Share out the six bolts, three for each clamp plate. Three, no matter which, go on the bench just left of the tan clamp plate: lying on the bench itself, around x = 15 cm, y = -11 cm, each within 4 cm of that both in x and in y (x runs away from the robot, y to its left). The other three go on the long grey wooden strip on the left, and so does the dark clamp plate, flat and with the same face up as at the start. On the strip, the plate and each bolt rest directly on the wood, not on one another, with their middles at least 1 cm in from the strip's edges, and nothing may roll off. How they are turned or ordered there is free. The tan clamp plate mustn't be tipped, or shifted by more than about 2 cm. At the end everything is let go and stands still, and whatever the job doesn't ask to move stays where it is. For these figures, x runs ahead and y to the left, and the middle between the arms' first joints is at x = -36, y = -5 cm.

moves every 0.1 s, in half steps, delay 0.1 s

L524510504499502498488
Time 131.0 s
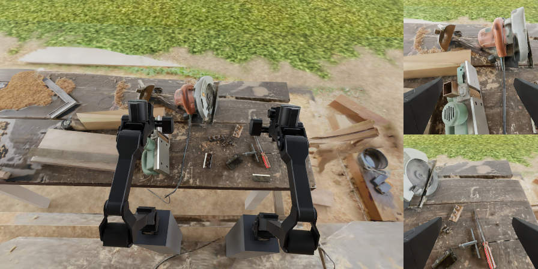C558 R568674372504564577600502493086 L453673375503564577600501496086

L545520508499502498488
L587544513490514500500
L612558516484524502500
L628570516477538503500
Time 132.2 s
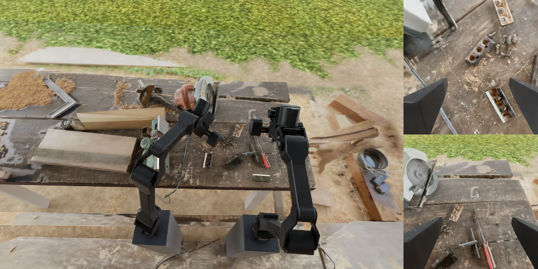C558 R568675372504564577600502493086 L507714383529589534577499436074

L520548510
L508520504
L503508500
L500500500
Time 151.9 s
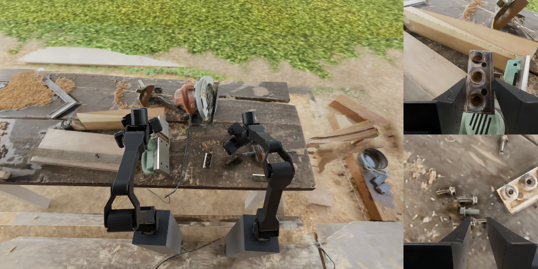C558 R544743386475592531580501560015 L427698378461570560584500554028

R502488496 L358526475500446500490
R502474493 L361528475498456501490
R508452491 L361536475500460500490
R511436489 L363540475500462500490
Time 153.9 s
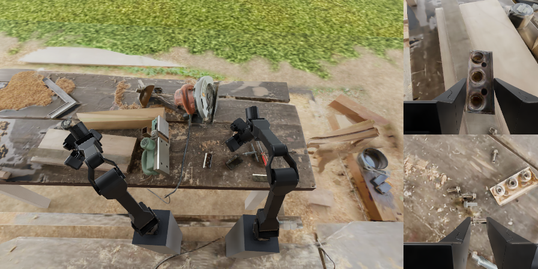C558 R544731385476592530580501560015 L358724365433570524534500594028

R428506593498526501490 L501542494
R431524590500518500490 L499528496
R443540576500508500490 L500520497
R466546547 L499508498500498500522
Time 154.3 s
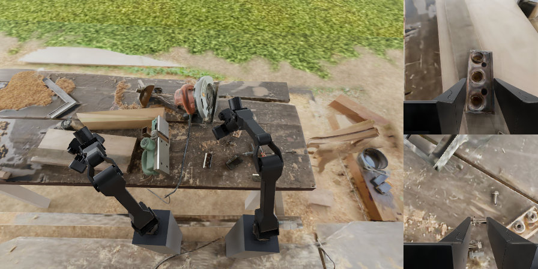C558 R531735402480592533586501550015 L358731364432570523532500595028

R481542525 L502506499500498500522
R493528511 L503474500500500500521
R498518507 L503452498
R498508501500500500516 L531412504
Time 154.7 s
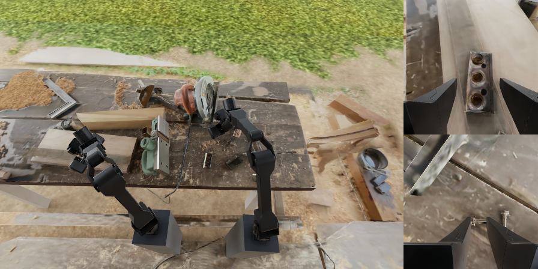C558 R528742407480592533587501549015 L358729363432570522531501595050

R500506500500500500516 L562392507
R507486489499500498515 L600400513497516492479
R511464481 L618422514493530485479
R541440462 L631446514487552477491
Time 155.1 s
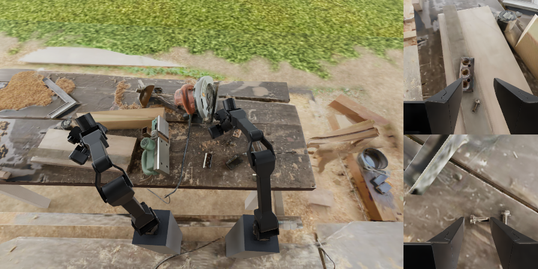C558 R528741406480592532587501549031 L372709366435572525537501593028

R568428444 L632458516483564472509
R593434437501508502500 L630470517479572473500
R598442438501512502500 L629476515477574477500
R601456438504536502500 L638480516483572488500
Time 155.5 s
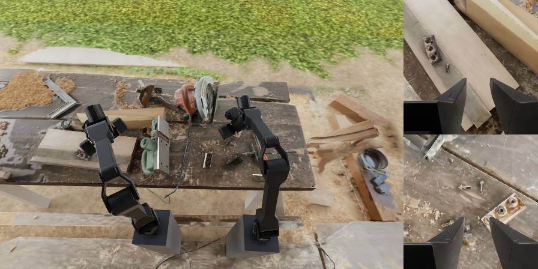C558 R542727396481592534588501547031 L399701369465585539574500568028

R604462441507558502500 L644482518489570493500
R601470443507570502500 L648486516493566498500
R600470449508572501500 L648490516496568498500
R596474450507560499500 L650496516497568500500
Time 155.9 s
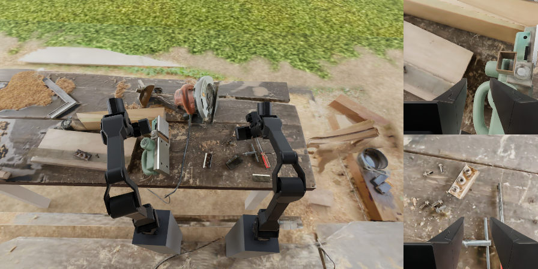C558 R563718385495590543600501510031 L428697373489589543597500526028

R588476453506546501500 L648494516497568500500
R562486466503524500500 L648500513497566500500
R540492476500510500500 L648502516498564501500
R515498490 L648512516498558501500
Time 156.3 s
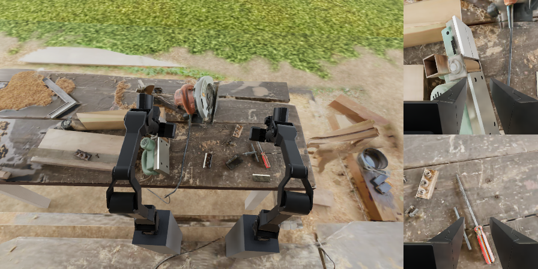C558 R578714378508588546598500482031 L454696375507590543599499485028

R505500496 L646516517498554501500
L642530515497544500500
L642538518498538501500
L637552519498530501500
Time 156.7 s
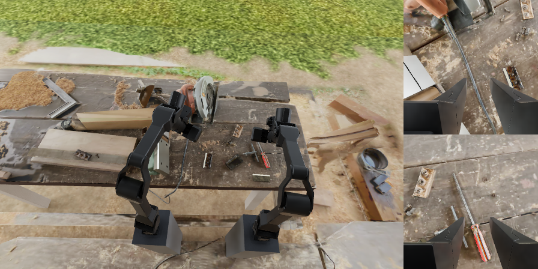C558 R580713377508588546598500482031 L487701379523591535584499446028

L632562518498522501500
L623576520498518501500
L616586521498516501500
L597590520498512501500
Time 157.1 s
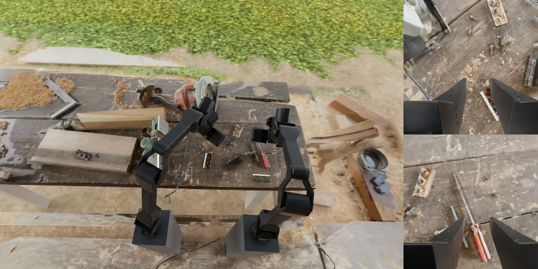C558 R579713376508589546598500482031 L513714383528591530575499433028

L583590518500508500500
L554566513
L535542508
L515518503
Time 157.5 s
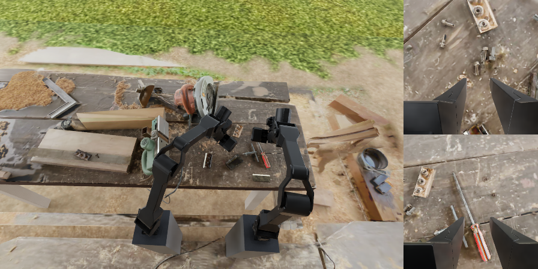C558 R579713376508589546598500482031 L527730385530591528571499429028

L504508502
hold
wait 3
L504520505
L510538513
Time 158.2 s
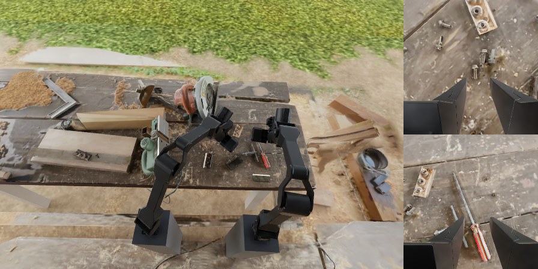C558 R579713376508589546598500482031 L529732386530591528571499429028

L513546513
L513542510
L509528508
L504518505
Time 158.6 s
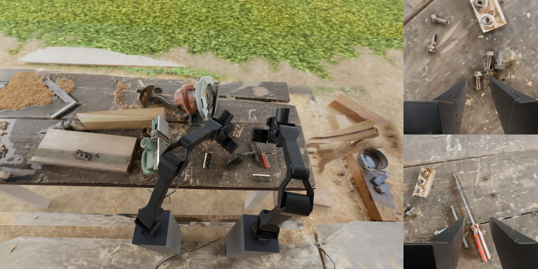C558 R579713376508589546598500482031 L531740388529591528571499430028

L502506503500500500473
L500504500498500501473
L500500500500500500487
hold
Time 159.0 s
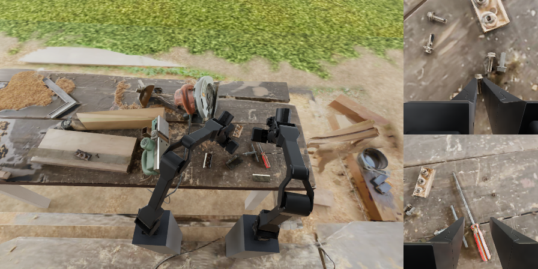C558 R579713376508589546598500482031 L531742389529592528571499430005

hold
hold
L495476494
L490452487
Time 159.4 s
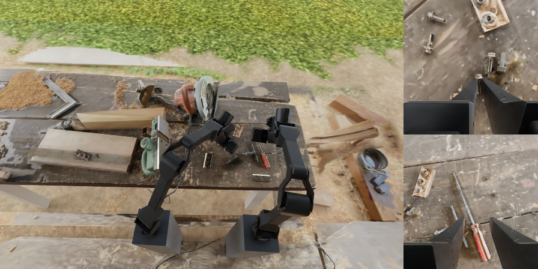C558 R579713376508589546598500482031 L531742389529592528571499430005

L470412478
L451384473
R477508506502494499511 L428378473500498500496
R453516512502490499511 L411388478
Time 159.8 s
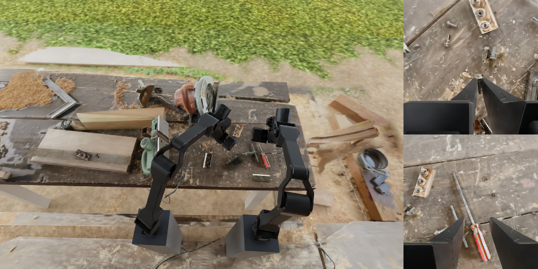C558 R579714377508588546599500483033 L524723385529592528572499430005

R421530519507462499505 L394404485500474500496
R402540524513438500500 L383414488500452500496
R399542524517426502500 L386432491500448500496
R404542520517424505500 L391446494500454500496
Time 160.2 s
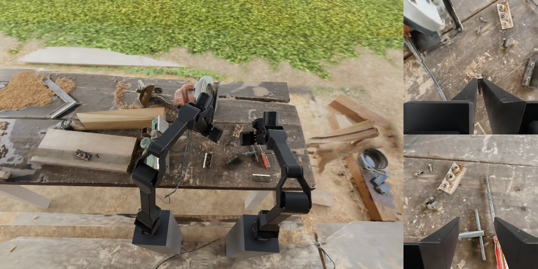C558 R563719381493585552599500513041 L503703382522591534585499447005

R410548518515432506500 L422464498500474500496
R410556518512440506500 L452478497500488500496
R434546514505464503500 L480490498
R461532508501484502500 L494496499
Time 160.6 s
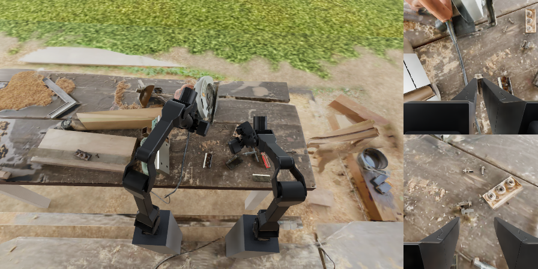C558 R547728384468580551586501551041 L489697381516592537593500462005

R485516504
R496506501
hold
hold
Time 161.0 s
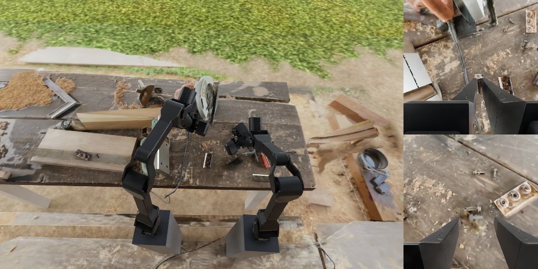C558 R542732385463579550582502557041 L488696381516591537593500462005

hold
R497522505 L473500495
R491542512 L447500491500496500496
R489550511 L399502485500476500496
R489544511 L367502480500460500496
R491532507 L349502477502442499496
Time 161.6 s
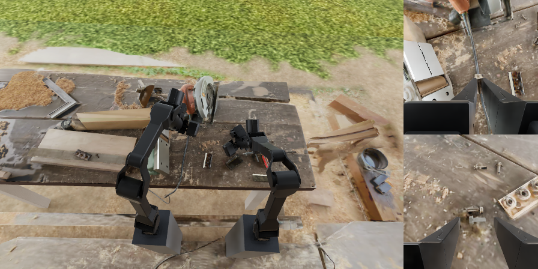C558 R540739387463579549582502557041 L475696379512591539596499471005

R497520505 L349504477503430500496
R497508502500500500460 L352508477503422500496
R500504500500500500460 L349510474500420500496
R500504500500500500473 L349514474500426500496
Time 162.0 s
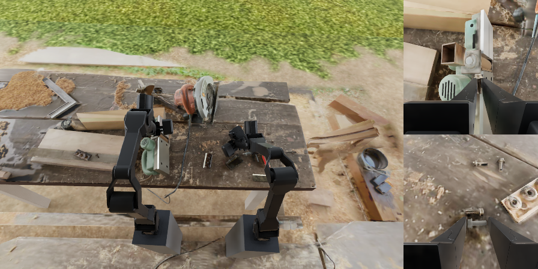C558 R540742388464579550582501557021 L444697374492591541598500519005

R499504498500500500485 L351518472501432502496
R499502498499500498485 L354528473501452502496
R500504497497500500485 L354534473500466500496
R502488496 L361546472499480498496
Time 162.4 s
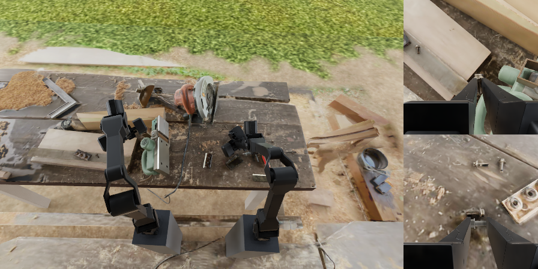C558 R540742388464579550582501557015 L414702369476591534582500558005

R503474495 L366560473499486498496
R506454488 L389576476499490498496
R510436487 L409584478499494498496
R511448489 L444566488
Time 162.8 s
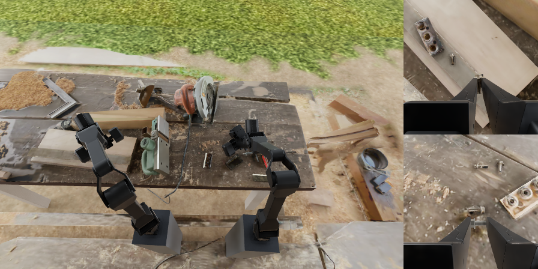C558 R540737386464579549582503557015 L389714363473591531576500565005

R507466492 L467546493
R503484498 L489520499
R500492500 L496508498
R500494503
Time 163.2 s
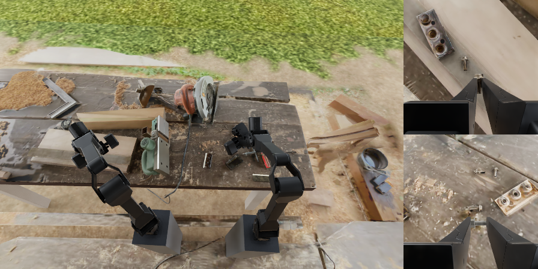C558 R542732384464579549582503557015 L383723361474591531575499566005

R498496501
R501496502
R501496502
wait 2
R492496519498512497490 L500516500
R485496540495522497490 L500534503
R479500555487546493490 L500540503
R480506559480562490490 L500538503
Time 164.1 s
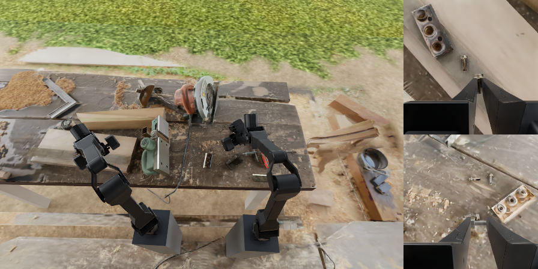C558 R540731390471581550588502548015 L383727362474591531575499566005

R478524566484548492490 L498528501
R478544569490526497490 L498520501
R484548548497510500490 L500510500500500500516
R493542526 L502506499500500500516
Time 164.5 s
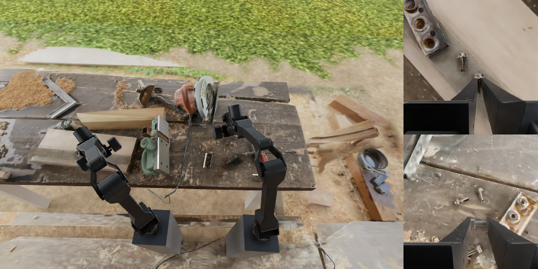C558 R535737402489587548598500522015 L383731362474591531576499565005

R496530511 L502476499497500500514
R501520507 L499450498
R501510502499500498516 L518404504
R500504500499500498516 L539378505
